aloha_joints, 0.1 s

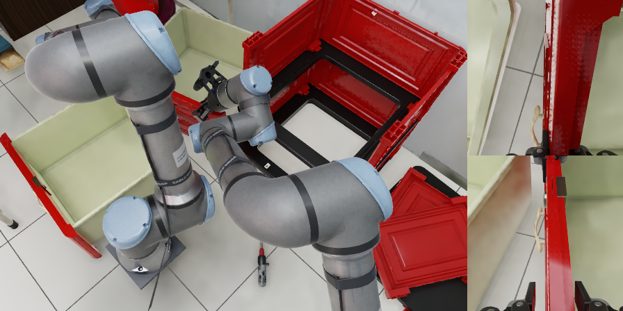R joints -27 -136 -79 -25 116 -36, 394 470 189, -18 61 -77, 96 27 -1, 41. L joints -20 -107 -106 -74 78 -37, 341 650 182, 11 -33 -94, 95 31 0, 14. Camera -36 -115 1119, 36 36 -86, 71 -71 0
[-0.350, -1.863, -1.850, -1.289, 1.353, -0.640, 0.17, -0.470, -2.366, -1.370, -0.444, 2.017, -0.626, 0.47]

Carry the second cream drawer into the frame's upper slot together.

[-0.350, -1.863, -1.850, -1.289, 1.353, -0.640, 0.00, -0.470, -2.373, -1.374, -0.432, 2.017, -0.626, 0.47]
